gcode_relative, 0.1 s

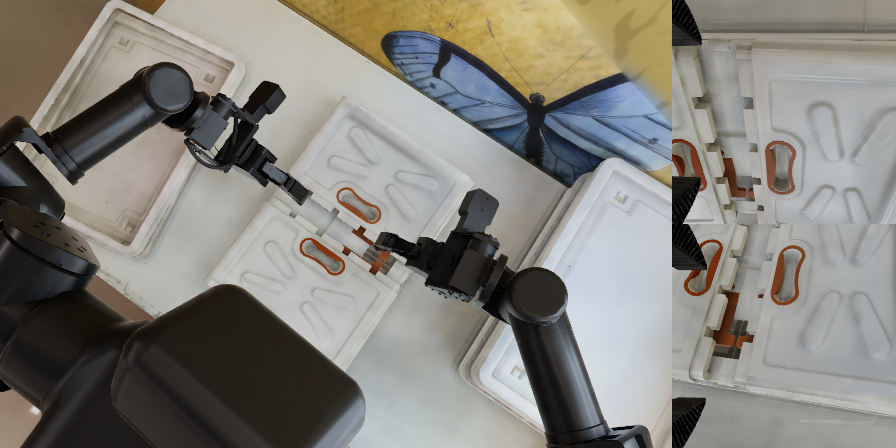R 322 -61 152, -2 34 -94, 9 -94 -34, 105. L 314 193 116, 2 -54 -84, -1 -84 54, 105. Camera 147 -29 1157, 16 10 -98, 55 -83 0

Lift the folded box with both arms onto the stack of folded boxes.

T1 G91 G1 X-0.4 Y-0.4 Z-0.4
T2 G91 G1 X0.3 Y0.6 Z-0.3
